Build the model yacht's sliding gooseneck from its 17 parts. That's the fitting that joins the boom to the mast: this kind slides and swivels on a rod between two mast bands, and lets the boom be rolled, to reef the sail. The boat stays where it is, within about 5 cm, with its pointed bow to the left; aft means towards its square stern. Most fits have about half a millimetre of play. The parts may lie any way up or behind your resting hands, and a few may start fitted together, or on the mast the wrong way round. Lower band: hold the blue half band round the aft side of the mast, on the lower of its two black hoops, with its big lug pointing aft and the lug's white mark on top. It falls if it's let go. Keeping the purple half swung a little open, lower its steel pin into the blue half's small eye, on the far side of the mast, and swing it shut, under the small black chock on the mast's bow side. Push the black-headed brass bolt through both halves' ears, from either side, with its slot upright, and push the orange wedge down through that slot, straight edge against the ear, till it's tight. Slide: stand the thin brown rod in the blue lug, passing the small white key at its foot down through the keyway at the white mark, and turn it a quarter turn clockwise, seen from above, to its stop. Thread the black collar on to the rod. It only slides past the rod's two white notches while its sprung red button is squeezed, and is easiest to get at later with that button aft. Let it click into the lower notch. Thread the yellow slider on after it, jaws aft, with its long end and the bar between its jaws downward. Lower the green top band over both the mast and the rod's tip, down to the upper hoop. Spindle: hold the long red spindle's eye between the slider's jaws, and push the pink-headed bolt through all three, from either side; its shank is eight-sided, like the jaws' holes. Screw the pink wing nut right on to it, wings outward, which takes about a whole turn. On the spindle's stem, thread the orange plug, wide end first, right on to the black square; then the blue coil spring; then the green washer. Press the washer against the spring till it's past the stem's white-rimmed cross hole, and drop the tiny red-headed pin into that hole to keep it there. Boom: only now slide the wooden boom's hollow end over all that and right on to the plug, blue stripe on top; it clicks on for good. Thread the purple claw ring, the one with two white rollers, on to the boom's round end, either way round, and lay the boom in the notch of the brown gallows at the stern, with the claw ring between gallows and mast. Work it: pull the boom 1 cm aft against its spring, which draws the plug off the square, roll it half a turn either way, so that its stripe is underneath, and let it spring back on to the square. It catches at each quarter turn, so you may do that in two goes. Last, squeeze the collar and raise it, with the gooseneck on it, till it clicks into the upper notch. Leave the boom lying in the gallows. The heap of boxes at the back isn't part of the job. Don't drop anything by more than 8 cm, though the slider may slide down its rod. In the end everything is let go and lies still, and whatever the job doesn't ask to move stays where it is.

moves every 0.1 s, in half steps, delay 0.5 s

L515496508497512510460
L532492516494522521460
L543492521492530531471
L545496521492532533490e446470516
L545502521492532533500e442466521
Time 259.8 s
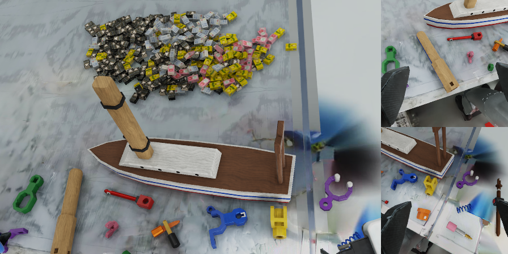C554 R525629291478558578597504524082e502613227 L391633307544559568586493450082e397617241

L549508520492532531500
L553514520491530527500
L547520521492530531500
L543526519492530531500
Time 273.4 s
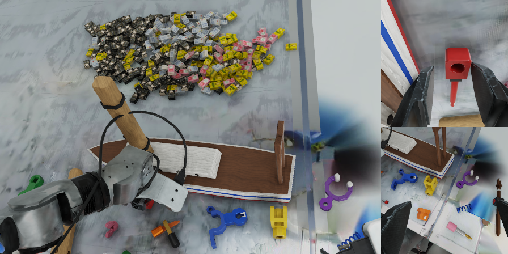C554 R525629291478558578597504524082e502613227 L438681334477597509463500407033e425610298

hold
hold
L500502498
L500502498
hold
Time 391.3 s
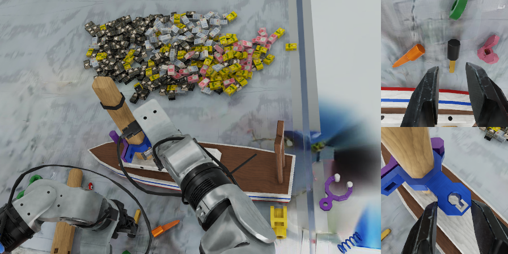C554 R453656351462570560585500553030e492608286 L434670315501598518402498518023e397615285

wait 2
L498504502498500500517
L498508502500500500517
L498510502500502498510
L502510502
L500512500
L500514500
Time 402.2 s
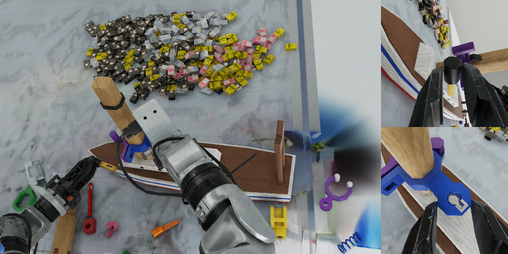C554 R453656351462570560585500553030e492608286 L419656347556511582530405493016e411623278

L511496511498496482490
L507494511498494480490
L509498507498496486490
L506498503499498494490
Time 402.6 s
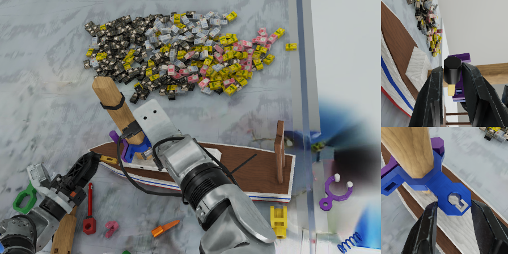C554 R453656351462570560585500553030e492608286 L420656349551506586515401497016e412622280

L504498502
L506498501
L504498500
L504498500
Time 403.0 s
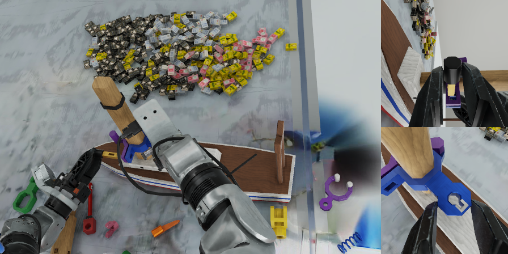C554 R453656351462570560585500553030e492608286 L421655351548501588504400499016e412622282

L504498500
L506500499
L506500499
L504500500
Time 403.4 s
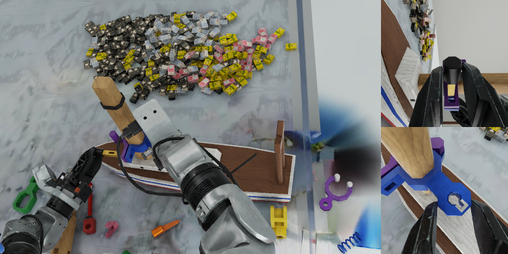C554 R453656351462570560585500553030e492608286 L421655351546501589502400500016e412622282

L504500500
L504500500
L504500500
L504500500
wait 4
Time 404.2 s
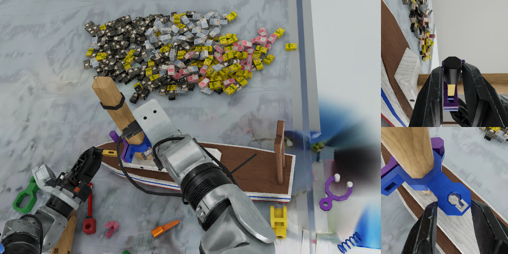C554 R453656351462570560585500553030e492608286 L421655351546500589502400499016e412622282

L504500498
L508500497502500498490
L510498497
L508498499
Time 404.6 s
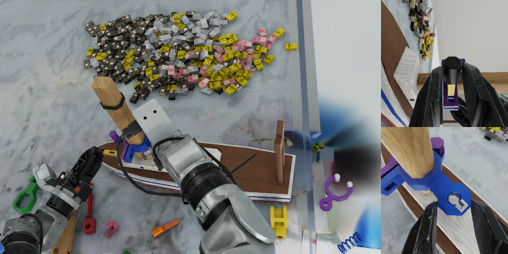C554 R453656351462570560585500553030e492608286 L421655351547501588503400499016e412622282

L506498499
hold
hold
hold
hold
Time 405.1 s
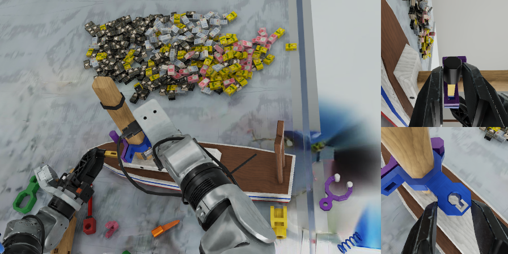C554 R453656351462570560585500553030e492608286 L422655350547500588502400499016e413622281

hold
hold
L500498502e500500498
L498496504502500502490e496502496
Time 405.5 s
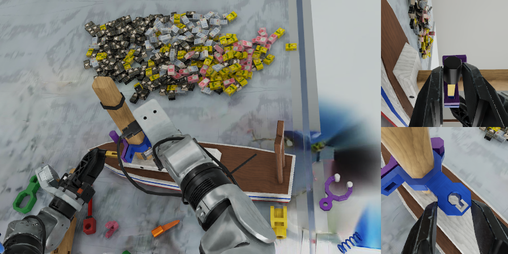C554 R453656351462570560585500553030e492608286 L423655350547500588502400499016e413622281

L496492504504498502490e491502493
L495492507e485502490
L498494504e480502488
L498496504e479500490
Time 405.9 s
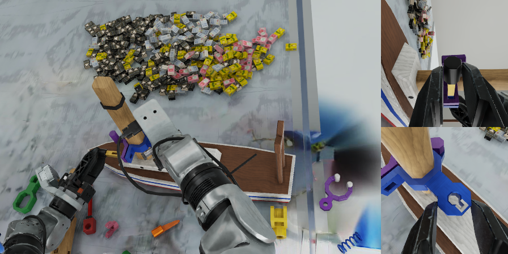C554 R453656351462570560585500553030e492608286 L423655351547500588502400499016e413622281

L502502500e481500490
L502506498496500498490e485500492
L500506498e489500493
Le496500496
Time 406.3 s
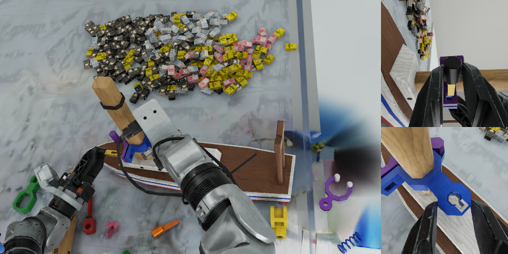C554 R453656351462570560585500553030e492608286 L422654351547499589503400497016e412622280

L496498502
L494500503
L494500503
L494500503
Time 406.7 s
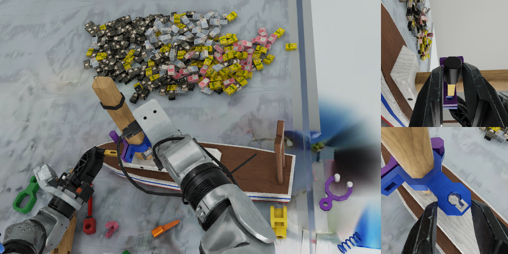C554 R453656351462570560585500553030e492608286 L422654350547499588502400498016e409623278

L494500501
L494500501
L496500502
hold
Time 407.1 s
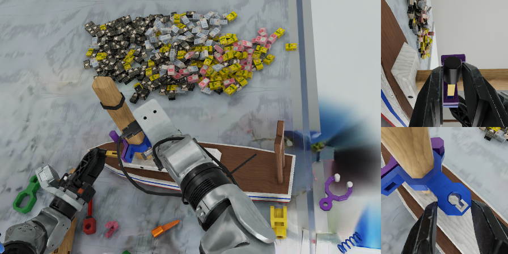C554 R453656351462570560585500553030e492608286 L423655350547500588502400498016e408623278

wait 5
L500500500
L504500498
L508500497
L510500497
L512500497
L510500497
L510500497
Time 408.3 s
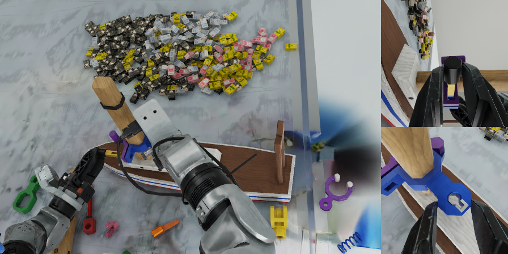C554 R453656351462570560585500553030e492608286 L422655351547500588502400499016e408623278

L510498497
L512500497
L510500497
L512500497
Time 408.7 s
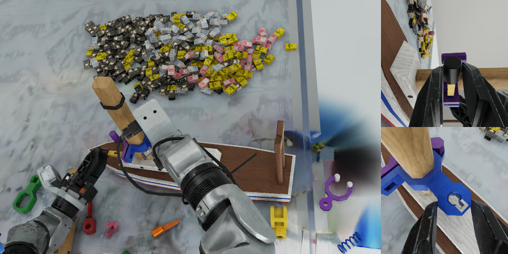C554 R453656351462570560585500553030e492608286 L424655350547500588503400499016e409623277

L516500496
L518500496
L518500496
L522500495
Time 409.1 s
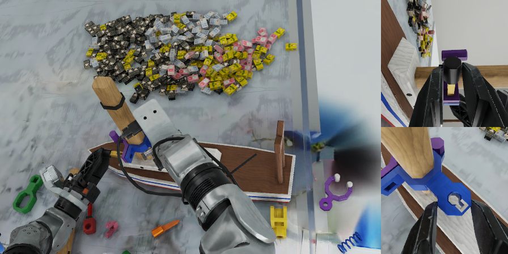C554 R453656351462570560585500553030e492608286 L425655350546500589503400498016e411624276

L526500495
L526502495
L526502495498504496490
L520502496
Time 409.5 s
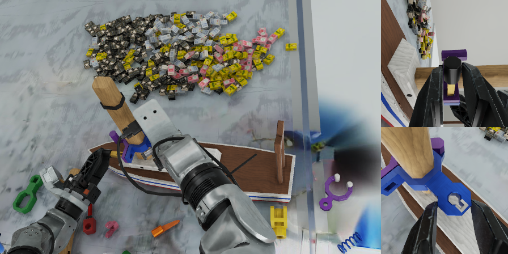C554 R453656351462570560585500553030e492608286 L425654350545500589504400498016e411624275

L524502495
L526502495
L500500500500500500490
hold
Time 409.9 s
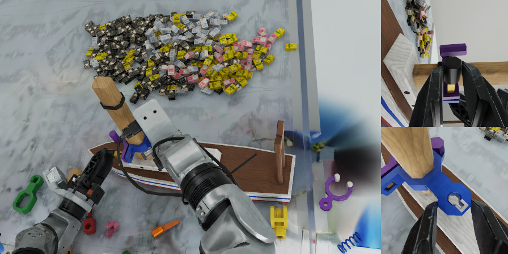C554 R453656351462570560585500553030e492608286 L427654349545499589503400498016e413624274

L504500500
L504500500
L506500497
L510502497500502496490
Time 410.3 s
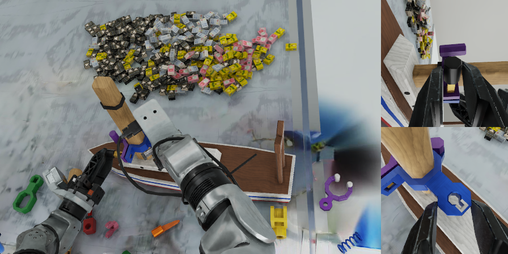C554 R453656351462570560585500553030e492608286 L427654349544499590504400497016e413625273

L512502499501504494490
L514502496501504494490
L516502496
L518500496
L520500496
L518500496
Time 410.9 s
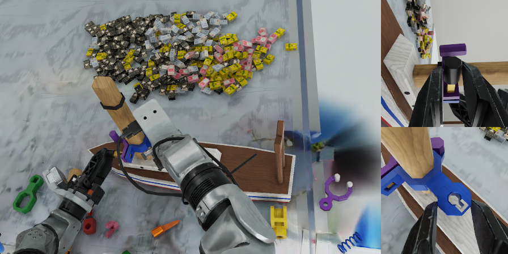C554 R453656351462570560585500553030e492608286 L427654349544499590503400497016e413624274

L516500496
L518500496
L518500496
L518500496
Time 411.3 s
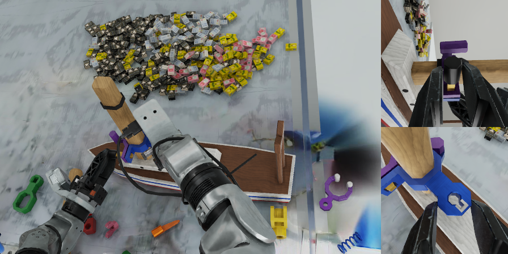C554 R453656351462570560585500553030e492608286 L429655349545498589501400497016e413624274

L518500496
L520500496
L518500496
L516500496
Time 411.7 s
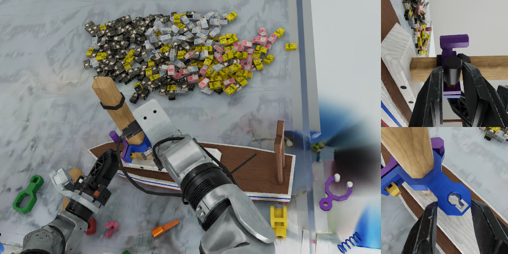C554 R453656351462570560585500553030e492608286 L430655349545498589501400497016e415625273

L514500496
L514500496
L514500496
L514500496
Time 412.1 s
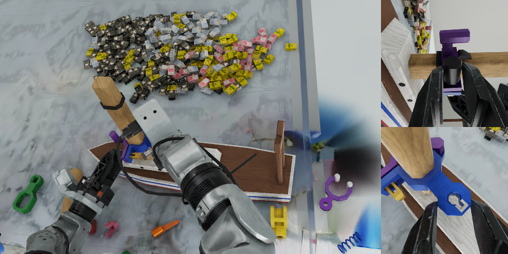C554 R453656351462570560585500553030e492608286 L432655348544498590501400497016e416625273

L514500496
L514500496
L512500497
L510500497
L508500499
L508500499
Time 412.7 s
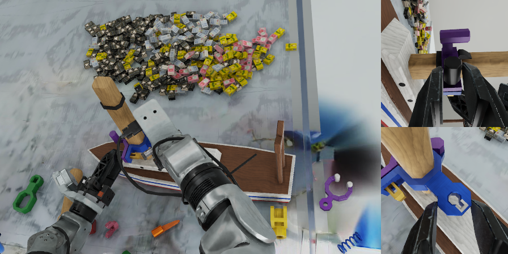C554 R453656351462570560585500553030e492608286 L432655348544498590501400497016e416625272

L508500497
L510500497
L510500499
L508500499
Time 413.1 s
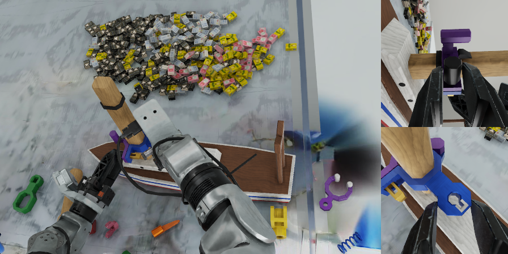C554 R453656351462570560585500553030e492608286 L432654348544498590502400496016e416625272

L508502497
L508500497
L510500499
L510500499
L508500497
L508500497
L508500499
L508500499
L510500497
L510500497
L506500499500502500523
L502500500500502500523
L502500500500502498518
hold
L496502498
L496502498
L496502498
L496502500
L496502500
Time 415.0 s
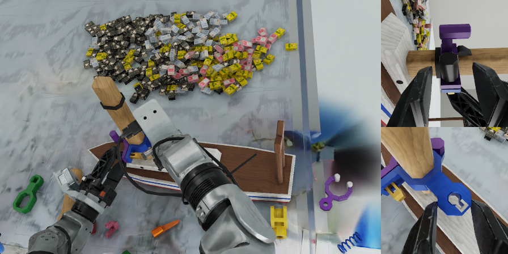C554 R453656351462570560585500553030e492608286 L433654348546497589501400497037e416625272

L496502498
L496502498
L496502500
L496502500
L496502498
L494502499
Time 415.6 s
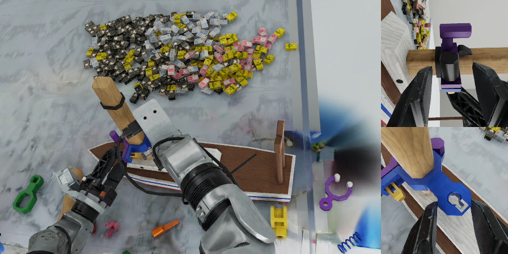C554 R453656351462570560585500553030e492608286 L434654348546497589501400497037e416625273

L494500501
L494500501
L496500500
L496502500
L494500501
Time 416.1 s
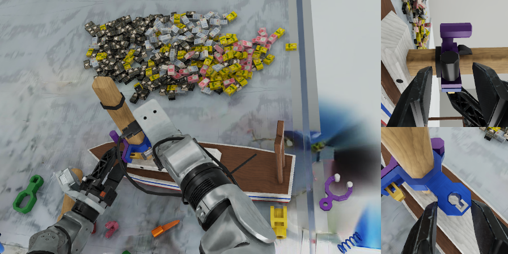C554 R453656351462570560585500553030e492608286 L434654348546497589501400497037e416625273

L494500499
L496500498
L494500501
L496502500
L496502498
L496502498
L496502500
L486502480
L475504459
L477500456501504510500
L488496469504510518500
L500498480503518528500
L502506484502520536500
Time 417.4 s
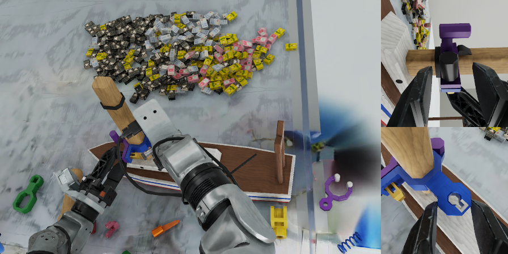C554 R453656351462570560585500553030e492608286 L433654348546498589501400497037e416625272

L502506486503522540500
L502508486505522540500
L500508484505522542500
L500508484505522542500
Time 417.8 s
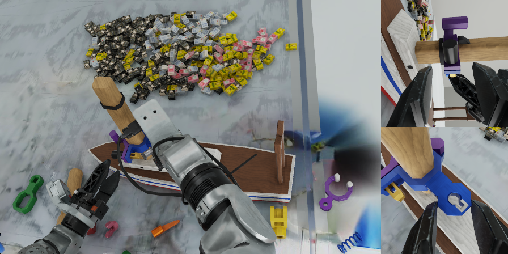C554 R453656351462570560585500553030e492608286 L430655341549500587507400496037e414626266

L496506484507522541500
L496506484507522539500
L496506484507522539500
L496506484507522539500
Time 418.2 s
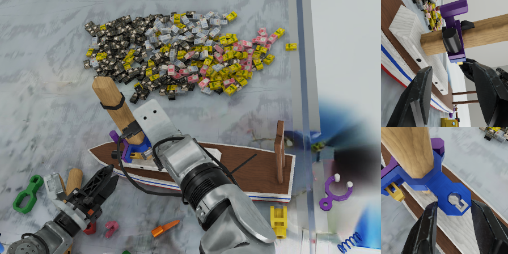C554 R453656351462570560585500553030e492608286 L431656339559511580528404492037e411626264

L494506485509522541500
L494508483509520539500
L494506483511520539500
L492506483511522539500
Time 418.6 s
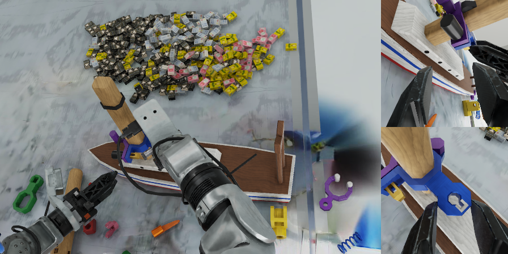C554 R453656351462570560585500553030e492608286 L432657336566523572548414483037e407625263

L492506483513522539500
L492506483513522539500
L494508483515524539500
L496508482515524539500
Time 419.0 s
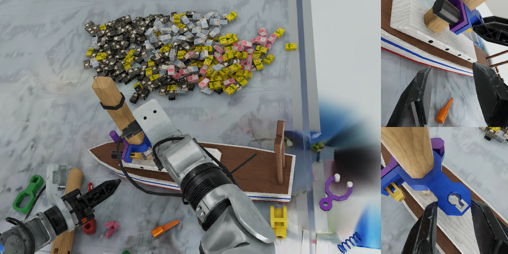C554 R453656351462570560585500553030e492608286 L432658333569535563563428471037e404624262

L498510480514524537500
L499512478514526535500
L499514478516526534500
L503518475516528534500
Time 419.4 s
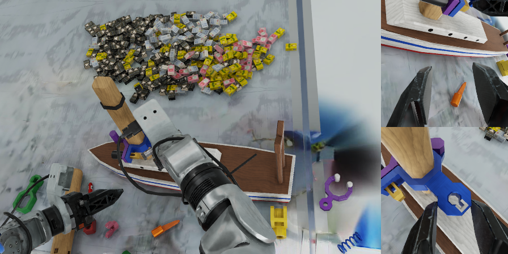C554 R453656351462570560585500553030e492608286 L432660330569547556572445457037e400623260

L507520471518530532500
L508524469518530532500
L512528466515530528500
L514528468515528524500
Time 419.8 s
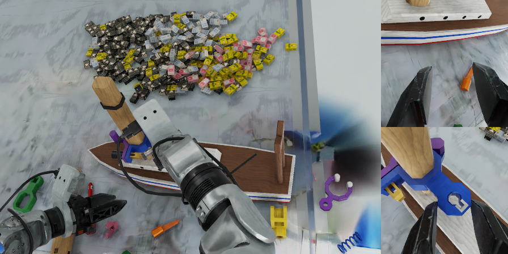C554 R453656351462570560585500553030e492608286 L433662326567556549573464442037e397621259

L509524475510522519500
L503524477508516515500
L500522482506512513500
L498520484505510511500
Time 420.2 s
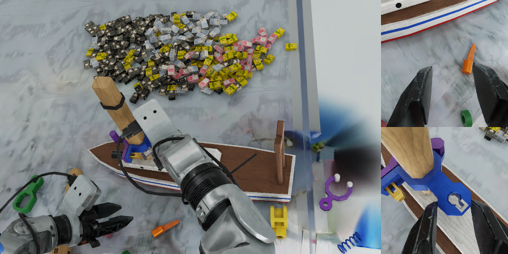C554 R453656351462570560585500553030e492608286 L435666320564564542565482426037e395620258

L496518486503508510500
L495514491503506508500
L493514491503504506500
L493512493503504506500
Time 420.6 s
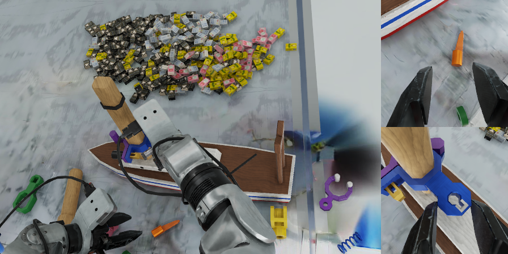C554 R453656351462570560585500553030e492608286 L439669315564568537555493417037e395620258

L493510495503504506500
L493512493503504506500
L491510495503502506500
L490506499
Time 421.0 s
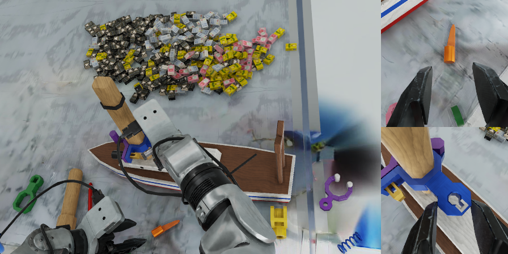C554 R453656351462570560585500553030e492608286 L441672313563570534550497414037e395620258

L488504501
L488504501
L488504501
L488504501
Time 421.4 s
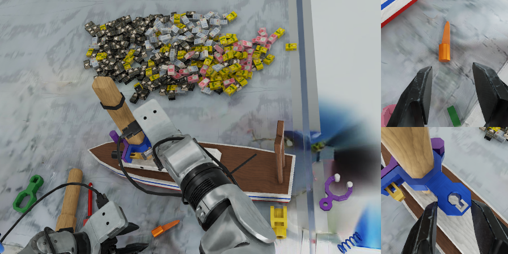C554 R453656351462570560585500553030e492608286 L441673312563570533547499412037e395620258

L488502501
L488502501
L488502501
L488502501
L488502501
L490502503
L494500503
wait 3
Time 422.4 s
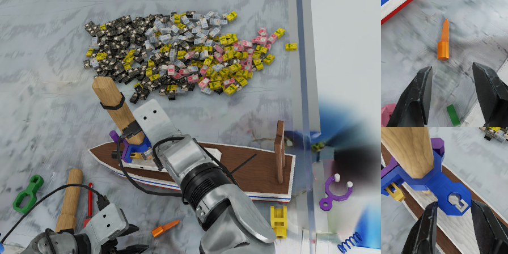C554 R453656351462570560585500553030e492608286 L441674311562571533547499412037e395620257

L500504504
L503506506
L505508507
L507508505
L509510505
L508510503
L509510505
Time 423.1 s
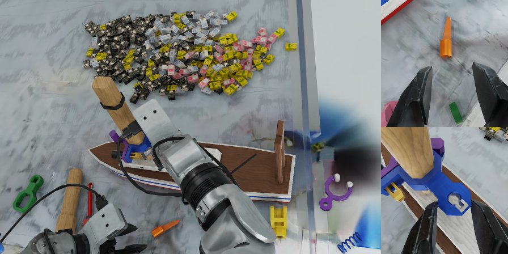C554 R453656351462570560585500553030e492608286 L440674312562571533548500412037e395620257

L509508505
L508506503
L508506501
L508508503
